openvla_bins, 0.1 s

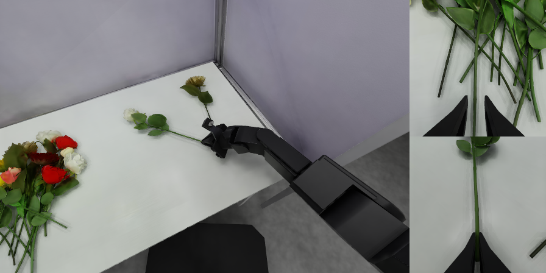R -1 21 665, -72 8 69, 36 -81 46, 4. L -556 331 443, -14 -1 99, 96 -24 14, 21. Base. Camera 606, 1 -50 -87

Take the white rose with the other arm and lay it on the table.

127 128 128 128 128 128 0 128 129 128 127 128 128 56 128 128 128
